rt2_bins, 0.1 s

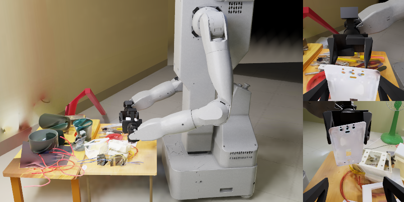R 412 -10 119, 2 100 -9, 100 -2 -1, 75. L 400 71 153, 1 -99 -11, -100 -1 -1, 63. Base. Camera 460 1784 908, -9 -93 -34, -99 10 0

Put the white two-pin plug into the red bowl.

0 130 123 122 117 132 128 40 129 131 125 135 129 131 191 128 128 128
